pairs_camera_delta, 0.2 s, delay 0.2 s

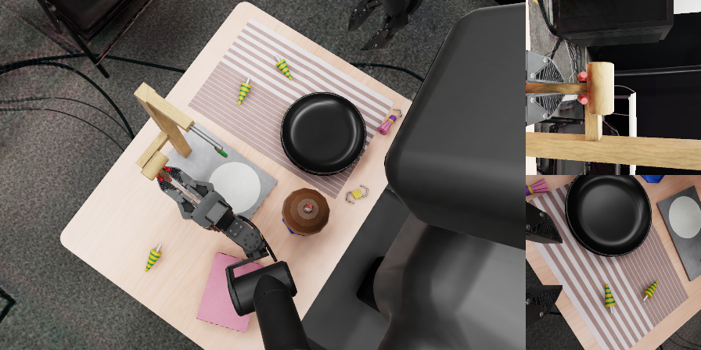R 209 -304 939, -38 37 85, -44 -88 18, 50. L -212 -1 925, -79 -58 20, 61 -77 18, 12. Camera 1058, 0 -21 -98

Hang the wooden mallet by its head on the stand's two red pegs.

R: position x=+0 y=+0 z=+0 grip=-1 | L: position x=+0 y=+0 z=+0 rotation rx=-0.2 ry=+0.2 rz=+0.0 grip=+21
